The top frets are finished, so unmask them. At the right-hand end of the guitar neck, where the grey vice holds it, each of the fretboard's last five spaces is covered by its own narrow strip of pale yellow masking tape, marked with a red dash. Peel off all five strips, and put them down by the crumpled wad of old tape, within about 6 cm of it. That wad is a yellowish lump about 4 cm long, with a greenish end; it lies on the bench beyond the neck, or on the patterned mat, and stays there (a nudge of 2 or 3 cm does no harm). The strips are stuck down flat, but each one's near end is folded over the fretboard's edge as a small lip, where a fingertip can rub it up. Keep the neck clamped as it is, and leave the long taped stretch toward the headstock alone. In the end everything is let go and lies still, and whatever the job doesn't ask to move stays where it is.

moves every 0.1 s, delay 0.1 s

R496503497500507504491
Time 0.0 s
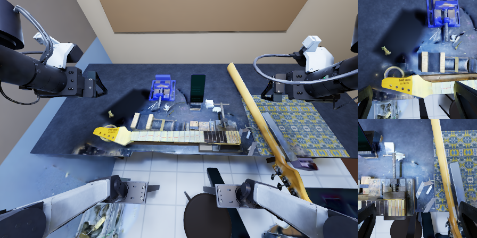C560 R576568309499589546600502498098 L429565313502588548600498498098

R492506494500515507491
R487511490499521510486
R483513487499524511491
R481515485500526512486
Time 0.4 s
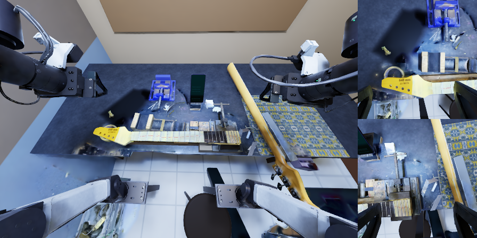C560 R573571307499589545599508487084 L429565313502588548600498498098

R481517485500528513490
R481518485500529513486
R481518486500530512491
R482520487500530512486
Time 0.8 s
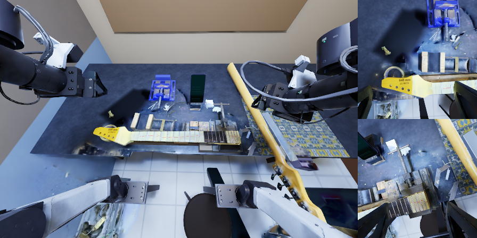C560 R565576302498590544591519464066 L429565313502588548600498498098

R483521487501531512491
R486522488501532512486
R486521488501532512490
R487522490501532512487
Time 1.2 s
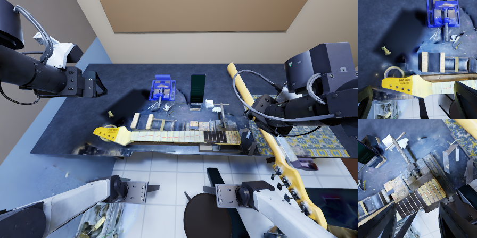C560 R558584297498590543577529443048 L429565313502588548600498498098

R488523490500532512492
R489525491500532512500
R490526491501532511500
R493527493501530511500
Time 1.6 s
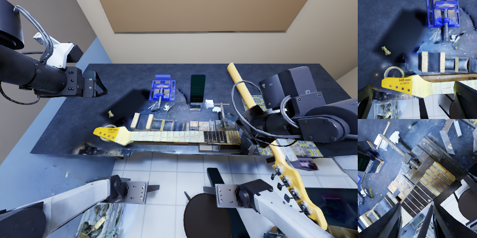C560 R552592293498591542556536425038 L429565313502588548600498498098

R496524495501528510500
R499519498501525508500
R499515499501522507500
R500513499501519506500
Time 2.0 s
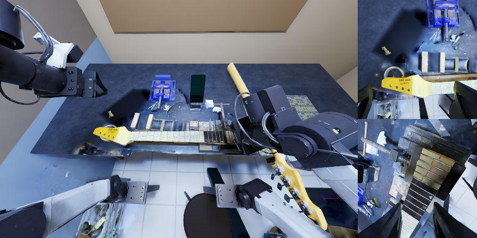C560 R549600291499591542532540414038 L429565313502588548600498498098

R502512499501517505500
R502511499501515504500
R503508499501511502500
R503508499500512502500
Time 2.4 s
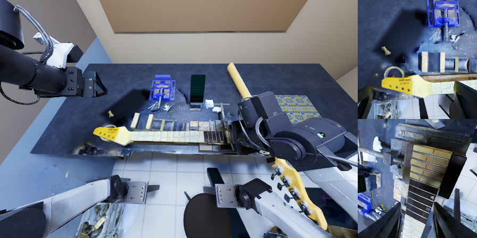C560 R548603291499591542516542411038 L429565313502588548600498498098

R504509498500514503500
R504512497499516504500
R504510497499512503500
R504506498499508501500
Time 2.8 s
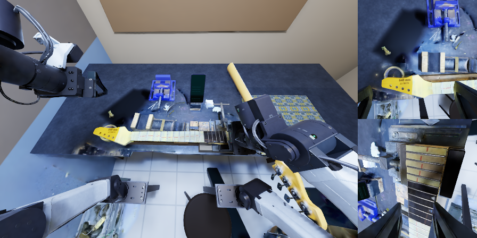C560 R548605291499591542503542409038 L429565313502588548600498498098

R504503498500505499500
R504503497500503498500
R505503497499502498500
R505503497499501497500
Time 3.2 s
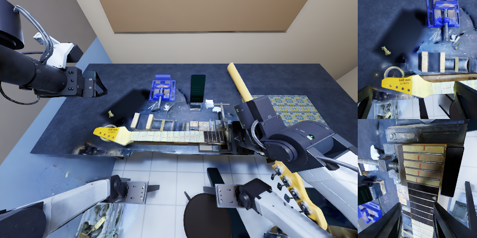C560 R548605291499590543498543410038 L429565313502588548600498498098

R505503497
R504503497
R503502497
R502501497
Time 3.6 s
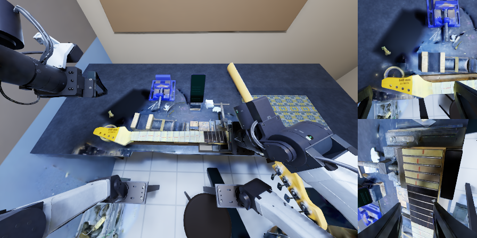C560 R549606291501590543497543410038 L429565313502588548600498498098

R501501498
hold
hold
hold
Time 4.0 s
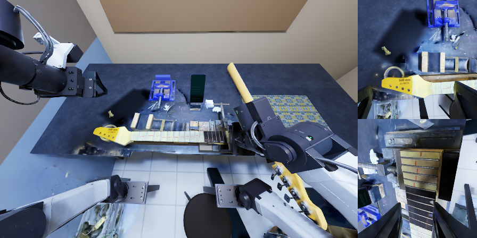C560 R549606290502591542498542409038 L429565313502588548600498498098

hold
R499506499
R499512498
R499516499
R499513502
R498509505503501502500
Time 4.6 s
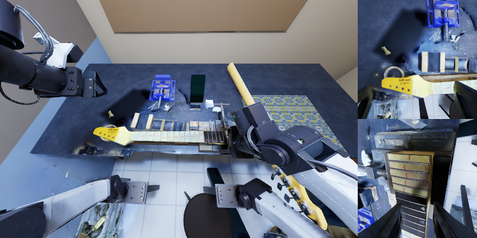C560 R549611288503592539499540408038 L429565313502588548600498498098

R498507506503501502500
R498504506503501502500
R498504506503501502500
R498505506503502502500
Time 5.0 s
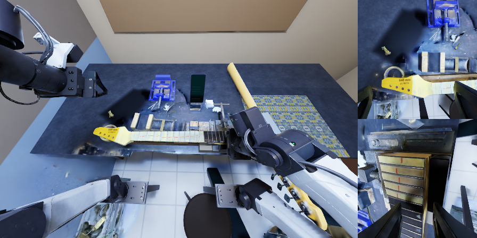C560 R549614288503592540499540408038 L429565313502588548600498498098

R498506506503502502500
R498504506502502501500
R498500506502501501500
R498498506
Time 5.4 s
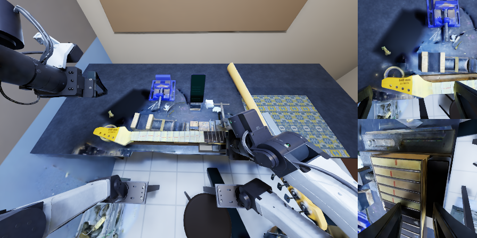C560 R549616288503591540498540409038 L429565313502588548600498498098

R498497505
R499498505
R499498505
R499498504
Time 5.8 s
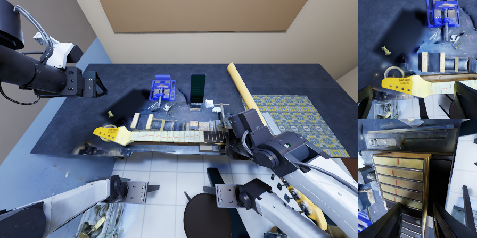C560 R549616289502591541498541409038 L429565313502588548600498498098

R499498503
R500498502
hold
hold
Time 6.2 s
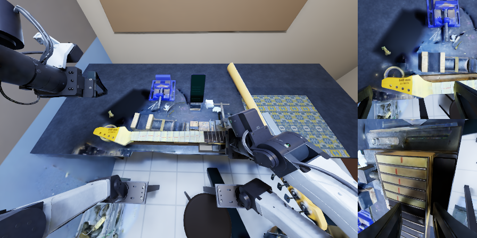C560 R549616290502591542497542409038 L429565313502588548600498498098

hold
R500498507
R500498514
R500497514
R498494511
R496490507503498501500
R496487507504498502500
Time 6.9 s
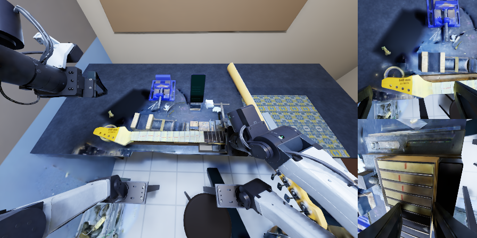C560 R550617291504592539496539408038 L429565313502588548600498498098

R496484506504498502500
R497482506504498502500
R497480506504498502500
R498480505504498502500
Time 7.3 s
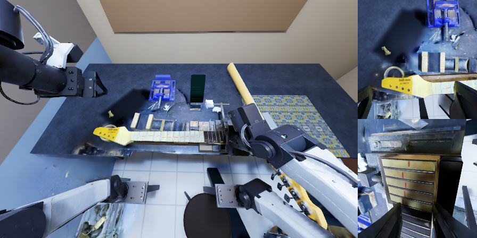C560 R550615291503592539497539408038 L429565313502588548600498498098

R498482505503499501500
R499484504503499501500
R501493501502498501495
R503502497500498500495
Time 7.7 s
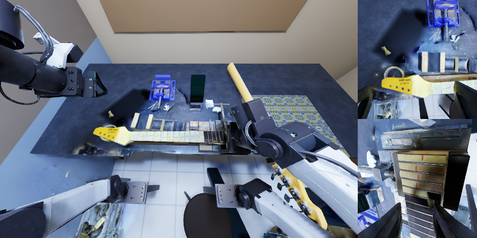C560 R549611293502591542496542409037 L429565313502588548600498498098

R503507495499498500490
R502512493498498500492
R501512492498498500490
R500509493499498500491
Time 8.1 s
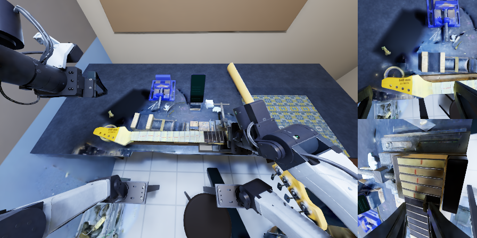C560 R551612292503590543496543410025 L429565313502588548600498498098

R499506494499498500490
R499506494499498500490
R499506494499498500492 L504502501504505500495
R499506494499498500494 L508504502508509500495
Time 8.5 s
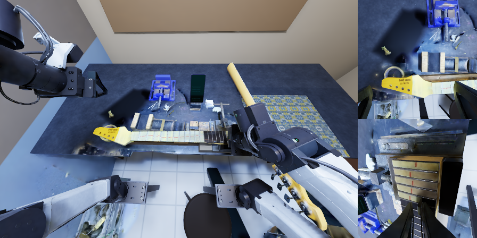C560 R551612291503590543496543410010 L429566313503588548600498498097

R499505495499498500495 L516505503513514500490
R499504496499498500495 L522499504517517500490
R499503497 L527497508520518500490
R499502497 L532499511520518500490
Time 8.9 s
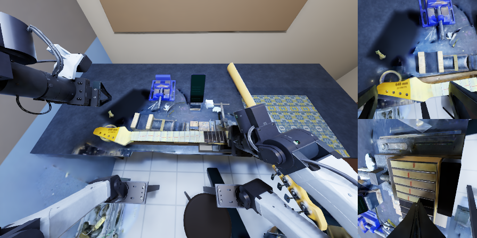C560 R551613291502590543496543410002 L433571312508584553599499487084

R499497500 L534501513520518500490
R499493502 L534501514521518500490
R499486507498498500505 L533499515522517500490
R498479512 L533497515522517500490
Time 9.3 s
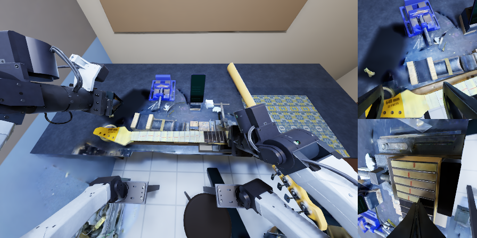C560 R551612291502590543496543410002 L443577313518577562595501470069

R498474519 L533495516522517500490
R498472524 L533495516522517499490
R498469527 L533495516522517499490
R498467528 L534495515522518499490
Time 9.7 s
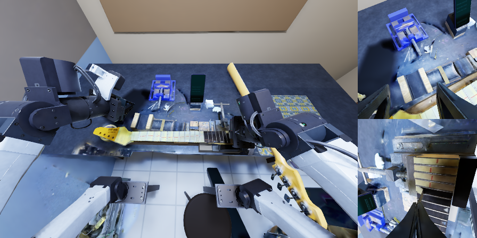C560 R551605297503591542496542409003 L452582315529567568589506456054

R491468528499491504500 L534493515522518499490
R484472527498485506500 L534491515522518499492
R484484516497485505500 L525487512519513498500
R476488514497484506500 L523485511518512498500
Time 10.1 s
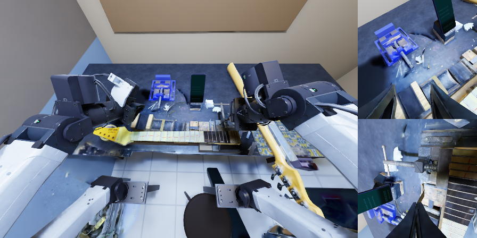C560 R549596308498590543499543410003 L461587318540558570581513443042

R470488514497484506500 L523486510518512498500
R466485520498484507500 L525489509517513499500
R460486521498483508500 L526492509516513499500
R457488518498482508500 L525492511516513499500
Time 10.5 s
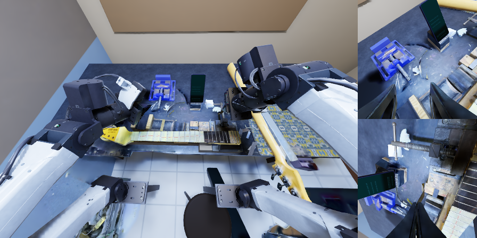C560 R542592315489591541508542409003 L467587320548550572575519437041

R457490516497482508500 L525494511516513499500
R456491515498482508500 L525494511516513498500
R455492515498483508500 L526492511516513498500
R455492513498483508500 L525490510516513498500
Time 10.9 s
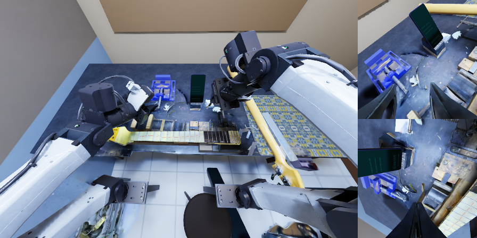C560 R530589321477590537519541411003 L474591323556544571568525431041

R454493514498483508500 L525490510517513498500
R454493514497482508500 L524490510517514498500
R455494512497483508500 L523491510516514498500
R458495510497483508500 L521489509516514498500
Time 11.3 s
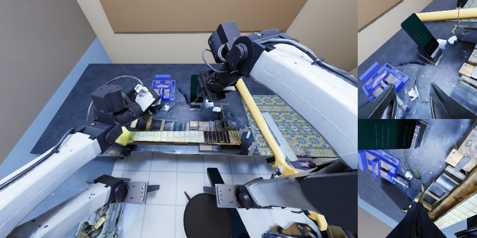C560 R517588328467589532530542414003 L480593326563537568561531427041

R463496506497484508500 L519487506516513498500
R468497504498485507500 L517487504515512499500
R472497503498487506500 L514488503513511499500
R479498500498489505500 L511489501511509499500
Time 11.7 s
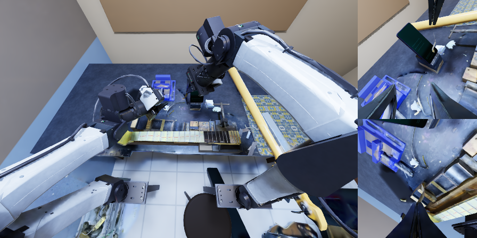C560 R507587332458587526538543418003 L484593328570530565554538425041

R482498500498490505500 L509490500508506499500
R484499499498490505500 L508491500506504499500
R484499500498490505500 L507493501505503499500
R484499500498490505500 L507495501503503499500
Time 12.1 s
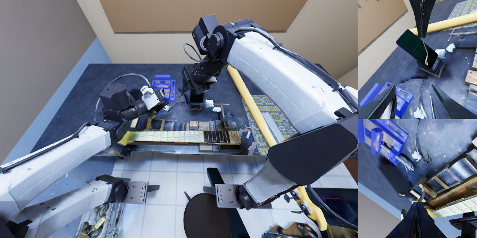C560 R503586333454586522542543420003 L486592329573526563551542425041

R484499499498490505500 L506495501503503499500
R484499499498490505500 L506494501503502499500
R485499499498490504500 L506493501504502499500
R488499498498492504500 L506492501504502499500
